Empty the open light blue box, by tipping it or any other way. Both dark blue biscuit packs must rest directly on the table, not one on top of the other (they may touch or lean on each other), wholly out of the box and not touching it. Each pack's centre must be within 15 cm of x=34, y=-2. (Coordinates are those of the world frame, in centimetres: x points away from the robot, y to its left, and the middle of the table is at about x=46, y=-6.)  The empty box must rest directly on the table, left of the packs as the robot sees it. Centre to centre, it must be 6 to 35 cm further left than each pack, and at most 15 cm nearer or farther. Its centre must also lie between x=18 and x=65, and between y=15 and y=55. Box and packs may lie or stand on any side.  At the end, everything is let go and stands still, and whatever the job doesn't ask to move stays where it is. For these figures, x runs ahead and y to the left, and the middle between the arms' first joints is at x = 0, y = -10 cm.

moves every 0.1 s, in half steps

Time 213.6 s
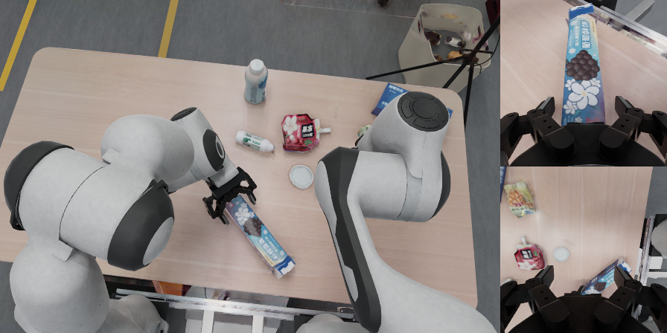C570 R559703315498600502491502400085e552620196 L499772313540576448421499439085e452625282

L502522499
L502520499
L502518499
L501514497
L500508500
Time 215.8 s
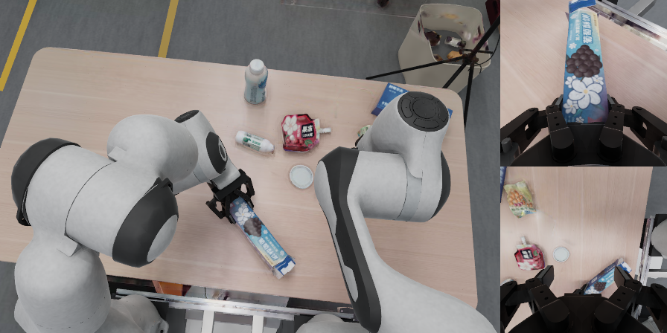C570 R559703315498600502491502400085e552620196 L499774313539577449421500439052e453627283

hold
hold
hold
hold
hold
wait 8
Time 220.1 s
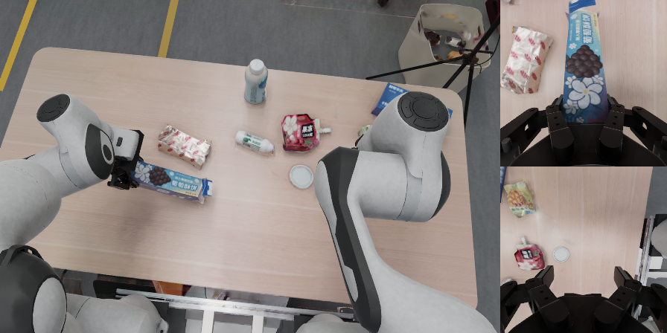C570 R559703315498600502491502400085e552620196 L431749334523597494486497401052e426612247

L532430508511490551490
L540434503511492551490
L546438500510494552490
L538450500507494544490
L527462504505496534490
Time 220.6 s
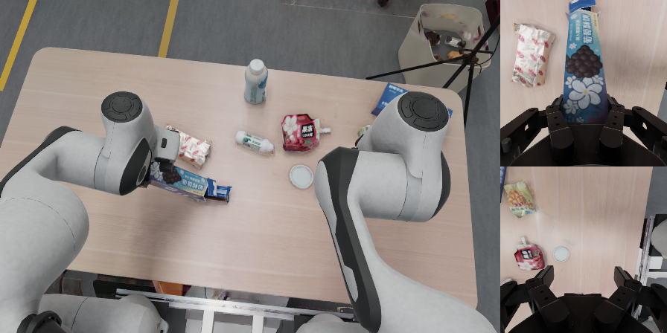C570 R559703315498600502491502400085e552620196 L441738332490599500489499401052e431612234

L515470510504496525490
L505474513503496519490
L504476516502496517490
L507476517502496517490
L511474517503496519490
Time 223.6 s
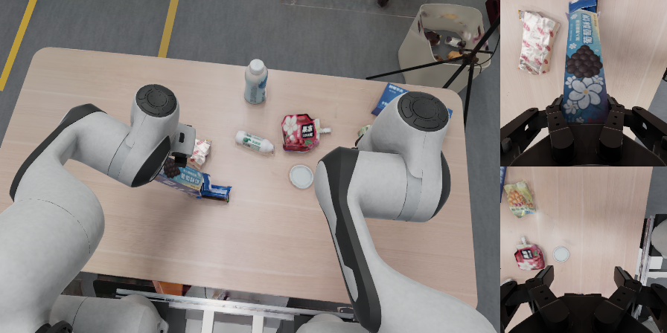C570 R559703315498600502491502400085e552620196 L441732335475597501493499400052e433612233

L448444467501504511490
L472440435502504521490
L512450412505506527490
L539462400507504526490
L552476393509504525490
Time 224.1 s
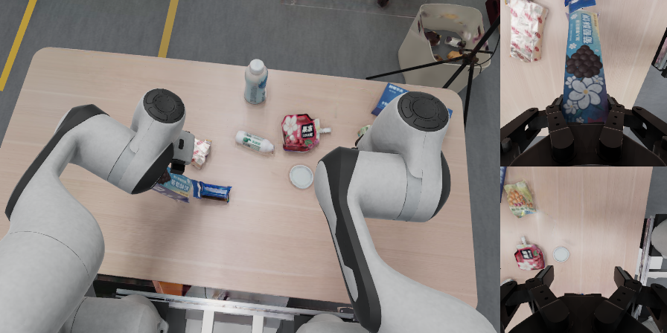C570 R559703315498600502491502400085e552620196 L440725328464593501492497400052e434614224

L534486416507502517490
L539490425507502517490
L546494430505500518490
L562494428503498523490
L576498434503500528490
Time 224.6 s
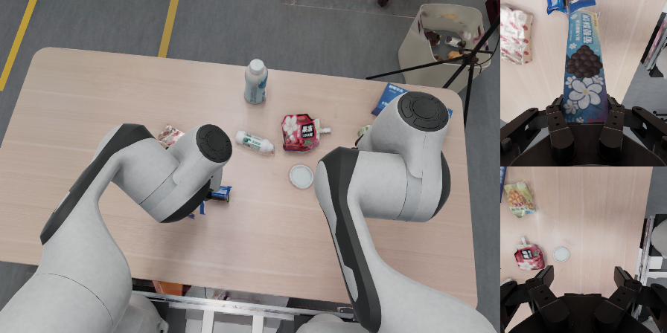C570 R559703315498600502491502400085e552620196 L448724318452588504491500400052e435616217

L585500443502500529490
L583504456501498527490
L565508470497496520490
L555514480495496516490
L543516486493496517490
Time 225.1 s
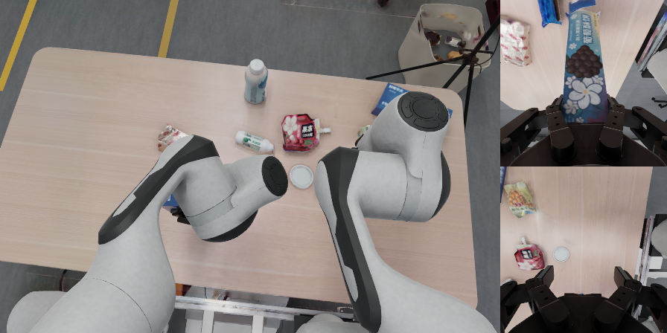C570 R559703315498600502491502400085e552620196 L462724310439579509490503401052e439615220

L536514490495496516490
L531514490495496516490
L528510492496496514490
L521508493495496512490
L517506493497496511490
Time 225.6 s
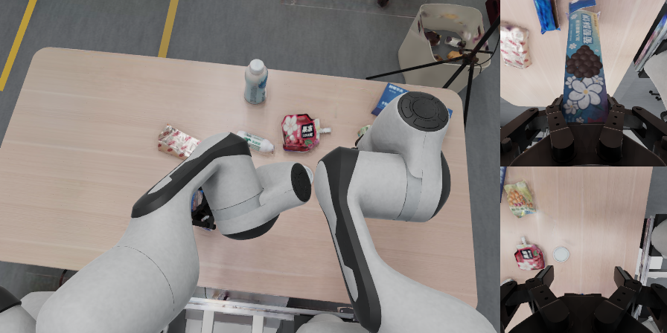C570 R559703315498600502491502400085e552620196 L468726309433574508490502401052e442613231

L514504492497496511490
L512504493497498511490
L510502493496498509490
L505502493495498507490
L499500494497498506490
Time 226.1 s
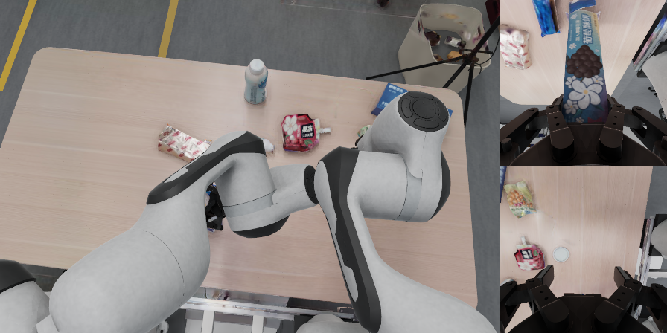C570 R559703315498600502491502400085e552620196 L472727309430571508490501401052e444613237

L494500494497498506490
L494498494498498505490
L494498492
L495498496
L498500496
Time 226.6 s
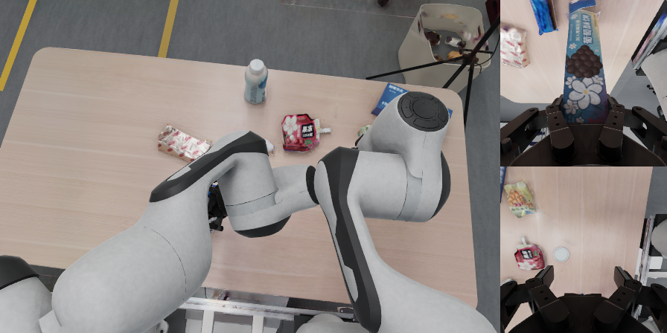C570 R559703315498600502491502400085e552620196 L471727308429570507491500400052e444613238

hold
hold
hold
hold
hold
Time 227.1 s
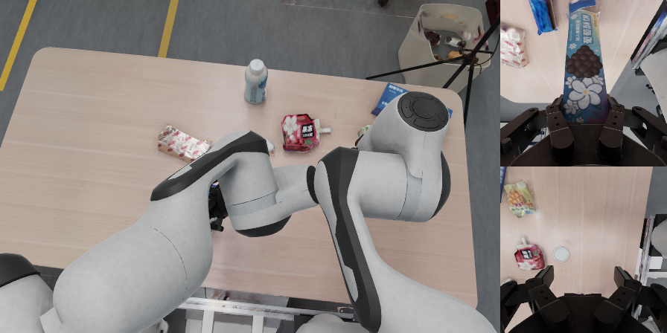C570 R559703315498600502491502400085e552620196 L471727308428569506491500400052e444613239

hold
hold
hold
hold
hold
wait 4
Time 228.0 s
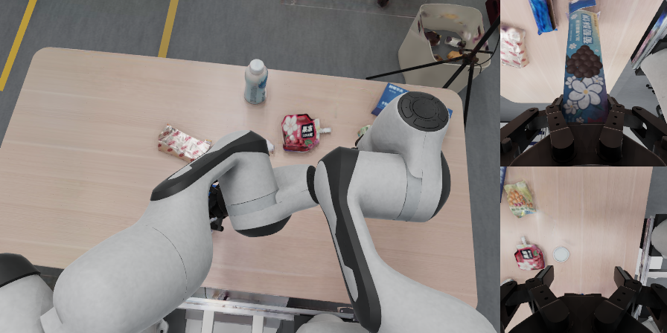C570 R559703315498600502491502400085e552620196 L471727308428569506491500400052e444613239

hold
hold
hold
hold
hold
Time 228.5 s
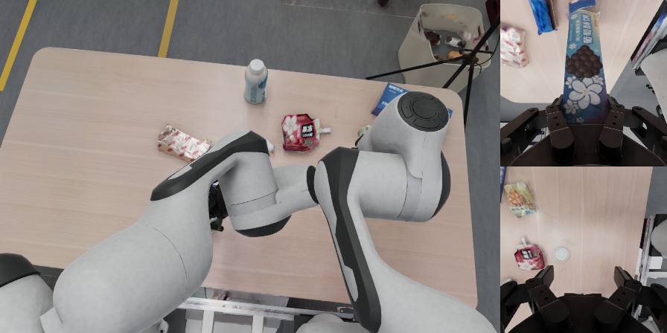C570 R559703315498600502491502400085e552620196 L471727308428569506491500400052e444613239

hold
hold
hold
hold
hold
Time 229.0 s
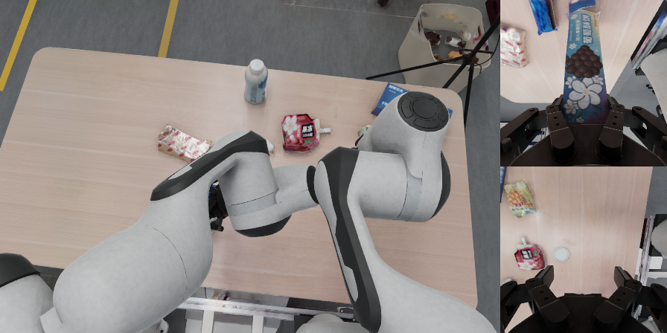C570 R559703315498600502491502400085e552620196 L471727308428569506491500400052e444613239

hold
hold
hold
hold
hold
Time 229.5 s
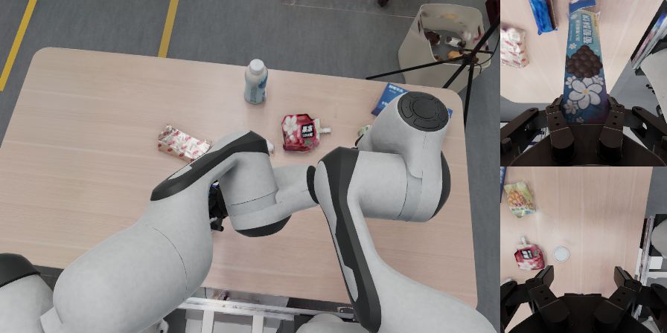C570 R559703315498600502491502400085e552620196 L471727308428569506491500400052e444613239

hold
hold
hold
hold
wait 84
L471500502499500485490
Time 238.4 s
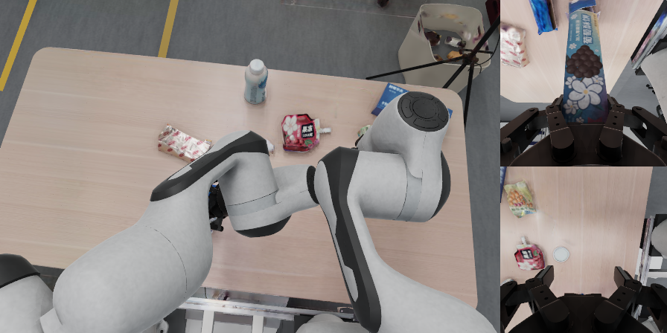C570 R559703315498600502491502400085e552620196 L471727308429570507491500400052e444613237

L442500506495500469490
L416502504494500455490
L399498502495500448490
L425494495500500462490
L428502493500502462490
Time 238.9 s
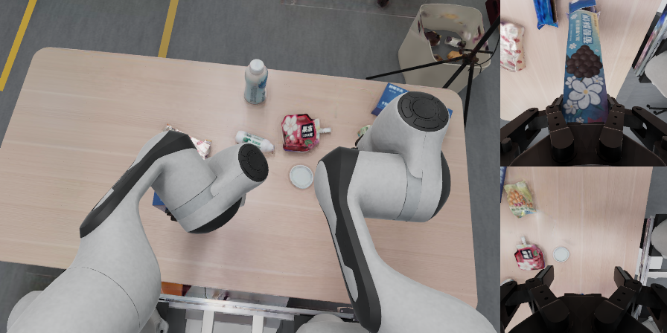C570 R559703315498600502491502400085e552620196 L458728311445583503493498400052e437614221

L434512492499504460490
L455516492497504465490
L445522495495502462490
L439526496495502457490
L455522497495500466490
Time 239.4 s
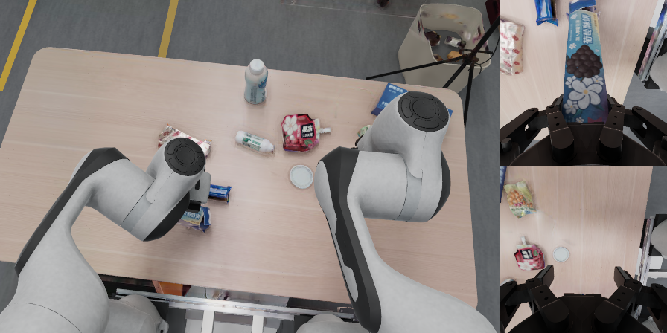C570 R559703315498600502491502400085e552620196 L445730311467594503491500400052e429619208

L444528498496500463490
L437530502496500459490
L447524503498500467490
L437528504496498463490
L432530505497498461490
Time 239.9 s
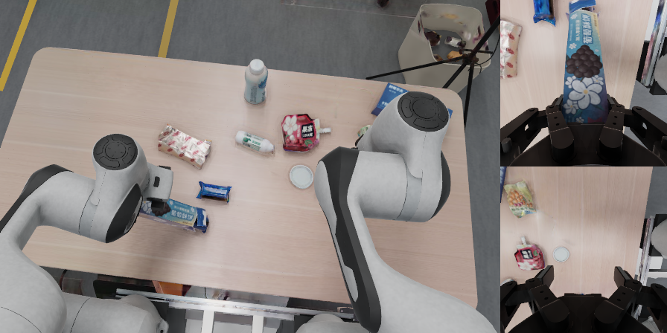C570 R559703315498600502491502400085e552620196 L436735311485599500490499400052e425620206

L444526505498498467490
L431524507497498465490
L423524509497498465490
L433520511496498471490
L425506513496496480490
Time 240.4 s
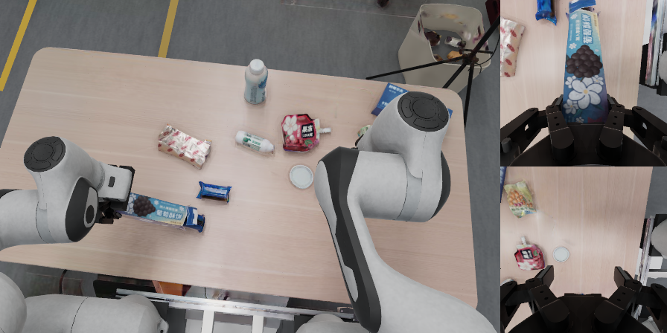C570 R559703315498600502491502400085e552620196 L424739311509600501489502401052e422620206

L422492515495496487490
L411494529493496483490
L401504535490498478490
L409530551488498470490
L419554561485498467490
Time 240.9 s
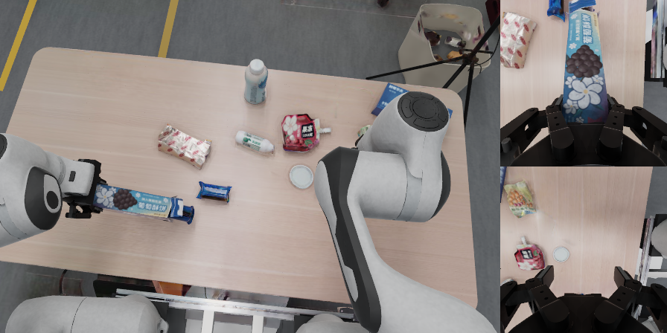C570 R559703315498600502491502400085e552620196 L413738315525597503490506401052e419618213

L431570571484498470490
L440584578483500473490
L439592580482502475490
L439594576484504479490
L429600558484504479490
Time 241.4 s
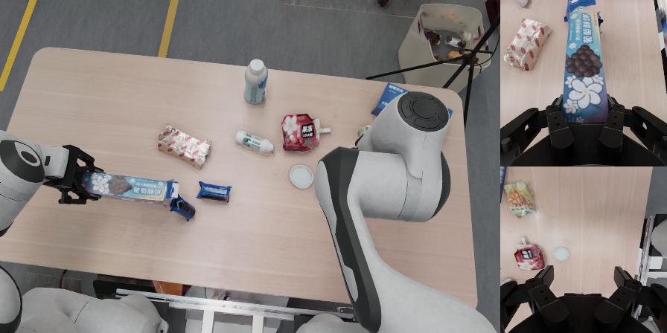C570 R559703315498600502491502400085e552620196 L408748326548588501493505400052e416613245

L426604544484504479490
L428598532488504482490
L428596523489504483490
L436588516490504485490
L444578514492502486490
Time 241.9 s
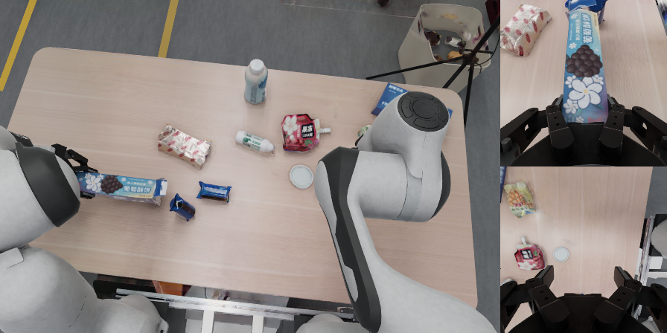C570 R559703315498600502491502400085e552620196 L400761329557582496491501400052e422620277

L454570516495502487490
L465560514496500488490
L469554514498500492490
L474550511498500492490
L479546511498500492490
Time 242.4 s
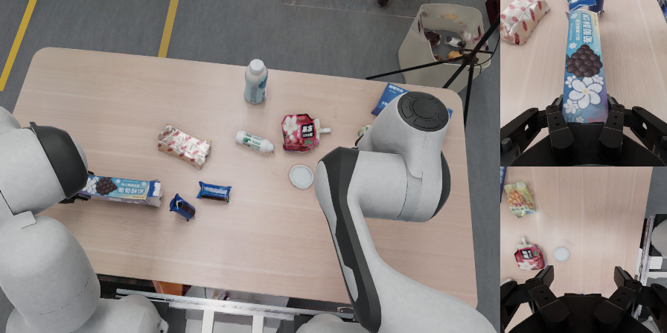C570 R559703315498600502491502400085e552620196 L394767330561579494491500400052e421627289

L479542511498500492490
L479542511499500494490
L479544511499500494490
L481540510501500493490
L484536509499500494490
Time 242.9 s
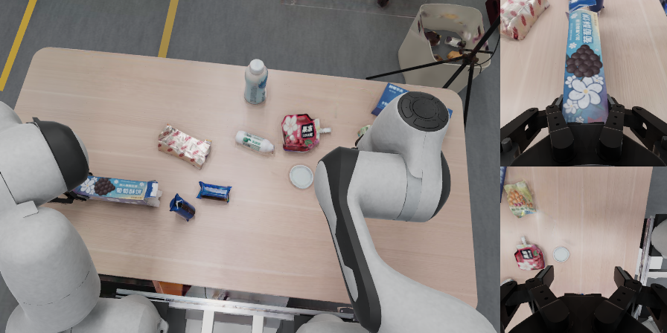C570 R559703315498600502491502400085e552620196 L392770330562578494490500400052e419630292

L487532509499500494490
L489528508
L491526509
L490526507
L491526505
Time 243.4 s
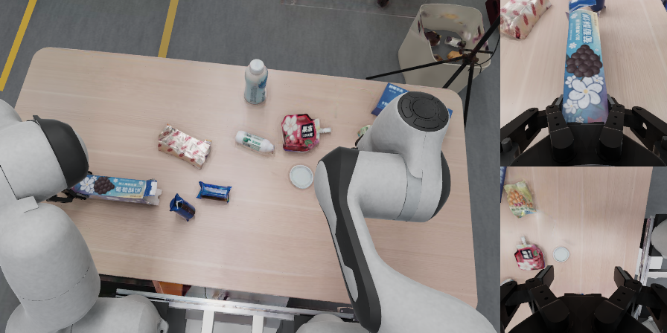C570 R559703315498600502491502400085e552620196 L392772332563577494490501400052e418631294

L493524499
L496518497
L499510498
hold
hold
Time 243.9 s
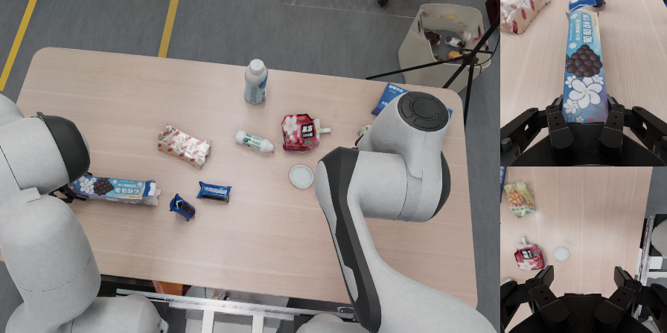C570 R559703315498600502491502400085e552620196 L391774332564576493490499400052e417634297

hold
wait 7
L502496499501498502533
L502496499501498502533
L499492498501498502533
L499486498500500500525
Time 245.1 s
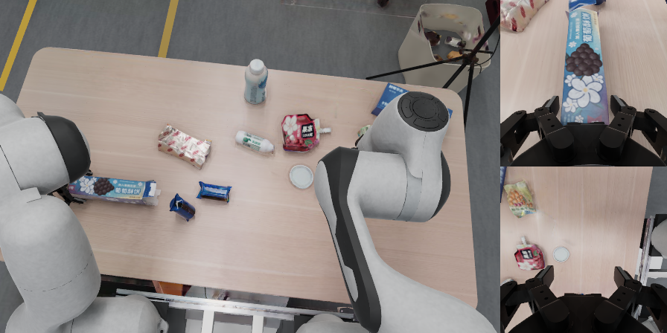C570 R559703315498600502491502400085e552620196 L390775332564577493490499400073e418634297

L488444499500500500512
L474404503
L462362500
L455330501
L467362497
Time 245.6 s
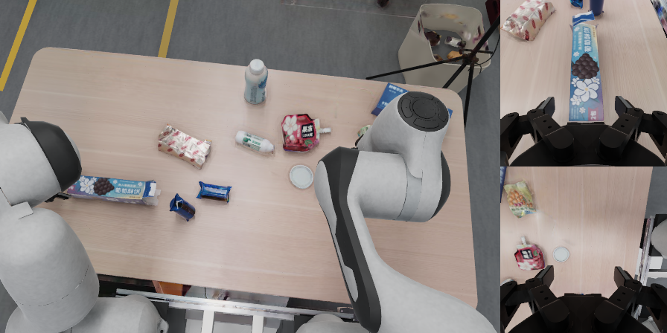C570 R559703315498600502491502400085e552620196 L386763333563578494490500400085e417629291

L481406494
L496452488
L504482482494502497500
L505492479492502498500
L503494480492502498500
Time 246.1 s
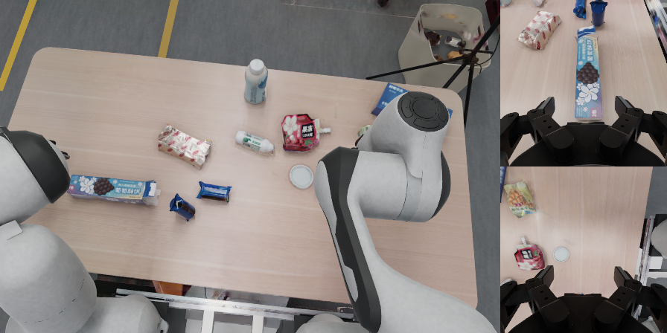C570 R559703315498600502491502400085e552620196 L383753334563577497492503400085e417624284

L501492486493502499500
L498492492
L496492497
L496492502
L497492504
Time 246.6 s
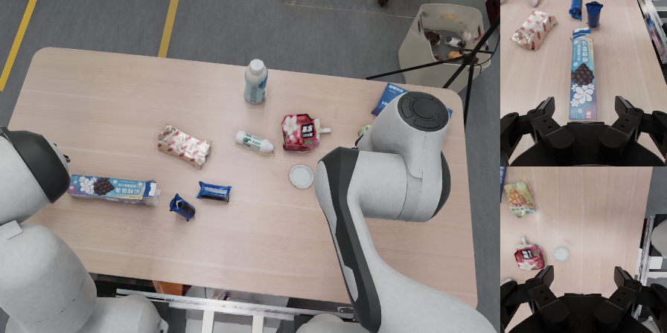C570 R559703315498600502491502400085e552620196 L384753332564577493491499400085e417624284

L497492504
L496492502
L498494501
hold
hold
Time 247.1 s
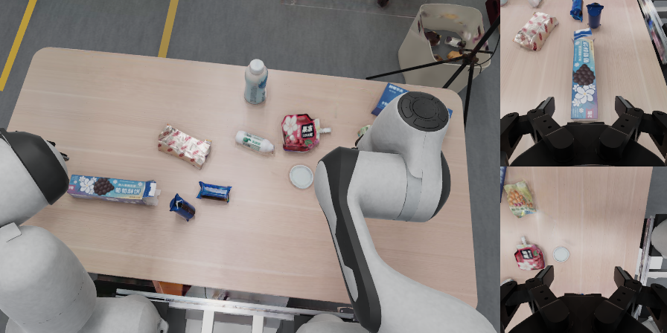C570 R559703315498600502491502400085e552620196 L383751332564577494491500400085e417624283

hold
hold
hold
hold
hold
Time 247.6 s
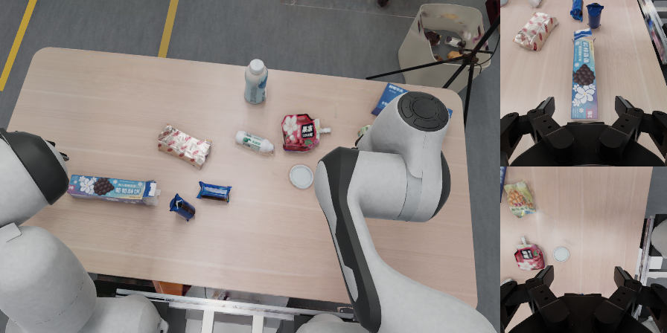C570 R559703315498600502491502400085e552620196 L383751332564577494491500400085e417624283

hold
hold
hold
hold
hold
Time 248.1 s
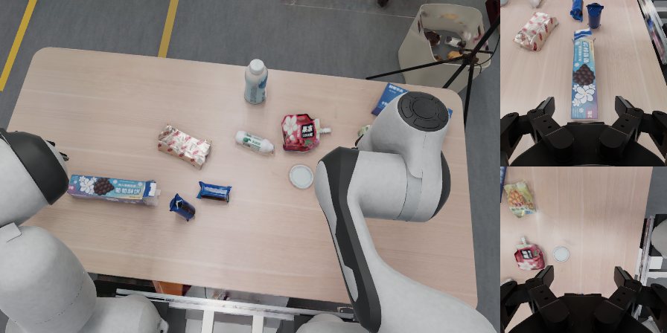C570 R559703315498600502491502400085e552620196 L383751332564577494491500400085e417624283

hold
hold
hold
hold
hold
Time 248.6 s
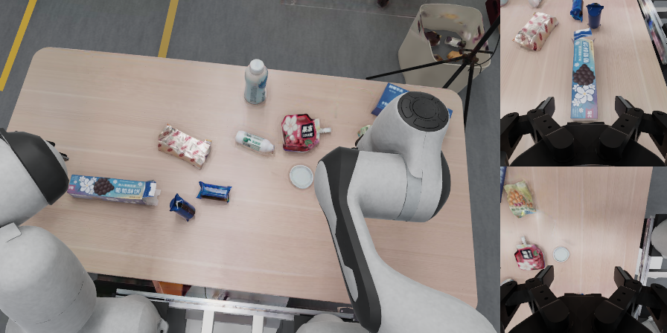C570 R559703315498600502491502400085e552620196 L383751332564577494491500400085e417624283

done
